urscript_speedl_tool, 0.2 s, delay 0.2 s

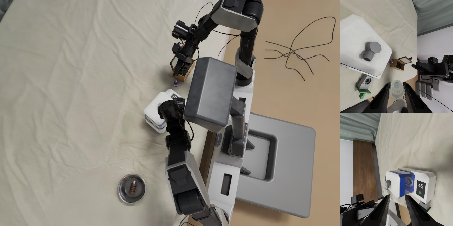R 31 810 437, -45 55 -70, 34 83 44, 28. L 34 797 291, 5 63 78, 9 -78 62, 24. Camera 1051, 0 96 29, 100 0 0

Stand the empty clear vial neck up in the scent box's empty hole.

speedl(in_tool([-0.061, -0.102, 0.096, 0.72, -0.08, 0.62]), a=5) # right
rq_move(179) # right
speedl(in_tool([0.071, 0.021, -0.042, -0.84, 0.02, -0.79]), a=5) # left
rq_move(222) # left
